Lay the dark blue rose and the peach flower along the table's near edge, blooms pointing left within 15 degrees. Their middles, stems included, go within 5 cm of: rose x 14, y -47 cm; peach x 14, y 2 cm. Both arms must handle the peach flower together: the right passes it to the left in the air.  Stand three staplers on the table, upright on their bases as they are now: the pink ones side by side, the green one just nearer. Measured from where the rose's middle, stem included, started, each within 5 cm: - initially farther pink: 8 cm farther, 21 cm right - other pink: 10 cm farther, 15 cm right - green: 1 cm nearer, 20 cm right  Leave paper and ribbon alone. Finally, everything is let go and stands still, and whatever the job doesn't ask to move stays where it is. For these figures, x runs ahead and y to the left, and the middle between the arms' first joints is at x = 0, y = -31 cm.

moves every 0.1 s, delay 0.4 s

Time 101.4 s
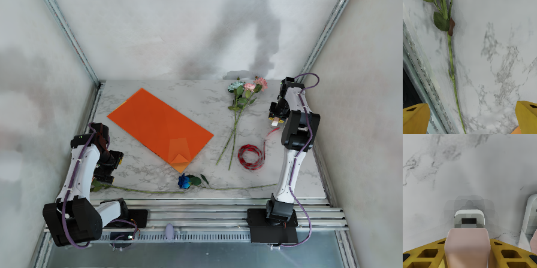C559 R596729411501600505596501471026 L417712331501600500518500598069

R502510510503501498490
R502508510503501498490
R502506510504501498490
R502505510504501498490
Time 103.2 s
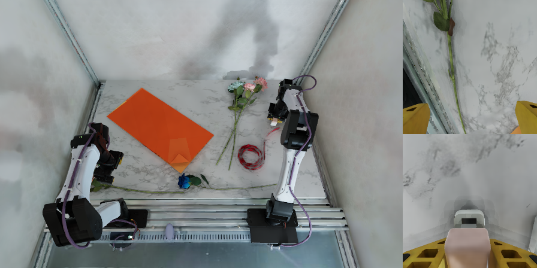C559 R597733414503600508595500470026 L417712331501600500518500598069

R500500499500500500512
R500500499500500500510
hold
hold
hold
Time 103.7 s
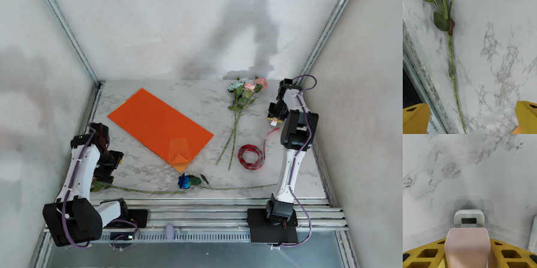C559 R597733414503600509595500470032 L417712331501600500518500598069

R500488499
R500476499
R500458499
R499443498
R495441484499500500511
R491445469499499500511
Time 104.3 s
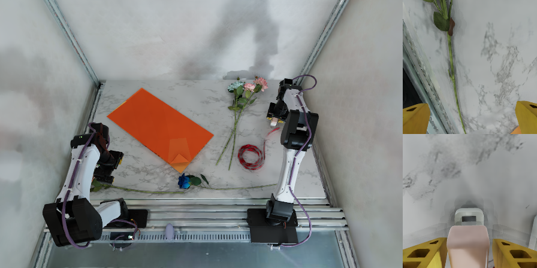C559 R597732414503600509595500470037 L417712331501600500518500598069

R488460457495500501520
R488464459496500501514
R491469468498500500507
R492478472
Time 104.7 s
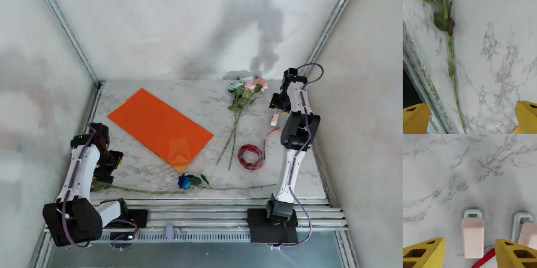C559 R597718418504599515595501470045 L417712331501600500518500598069

R494484477
R495485480497500500509
R496483481498500500509
R496482480498500500505
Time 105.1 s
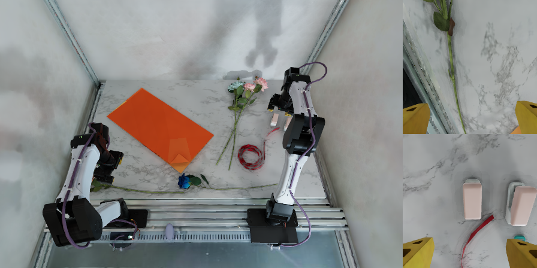C559 R595711409503599513595501470061 L417712331501600500518500598069

R495481478
R495480479
R495481480
R496483483
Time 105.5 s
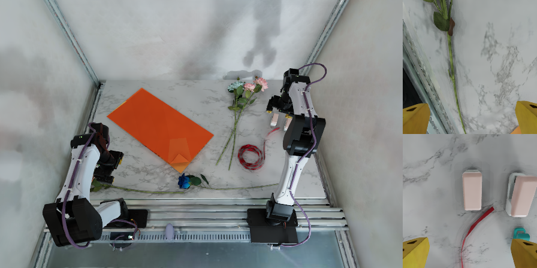C559 R594711407503599511595500470070 L417712331501600500518500598069

R497485485
R497487486
R497487487
R497487487
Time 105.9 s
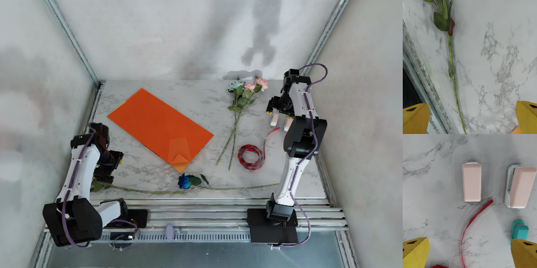C559 R593709404503599511595500470070 L417712331501600500518500598069

R498486487
R498487489
R499492492
R500498496
R500503498
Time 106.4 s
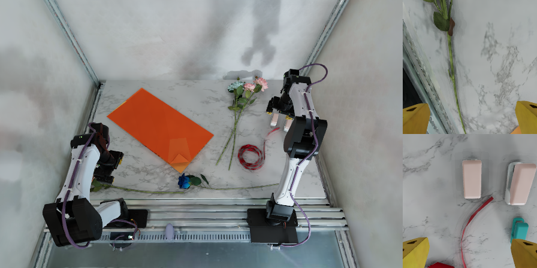C559 R592708403503599510595500470070 L417712331501600500518500598069

R500504499
R500504500
R500503501
R500502501
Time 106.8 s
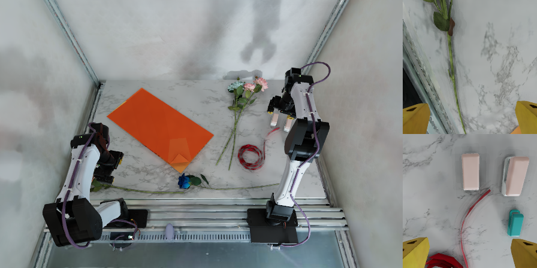C559 R592704401503599511595500470070 L417712331501600500518500598069

R500502502
R500502502
R500502502
R500502501
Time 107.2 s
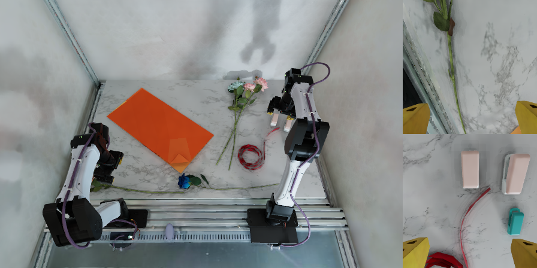C559 R592705400503599510595500470070 L417712331501600500518500598069

R500502502
R500502501
R500501502
R500501501
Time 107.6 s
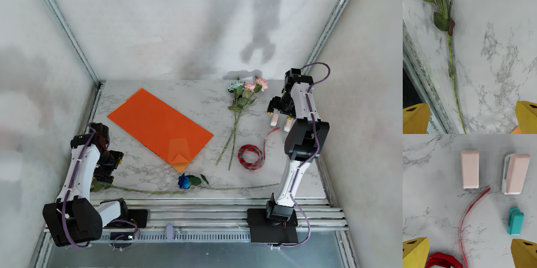C559 R592705400503599510595500470070 L417712331501600500518500598069

R500501501
R501501501
R500501501
hold
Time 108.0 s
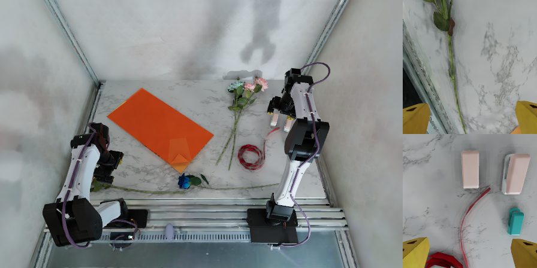C559 R592705400503599510595500470070 L417712331501600500518500598069

hold
hold
hold
hold
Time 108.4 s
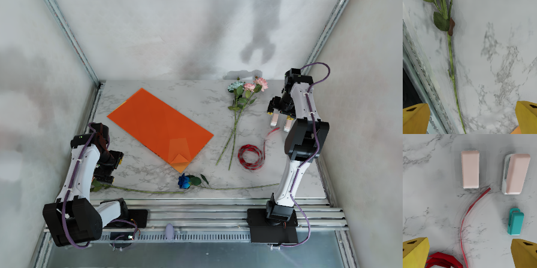C559 R592705400503599510595500470070 L417712331501600500518500598069

done
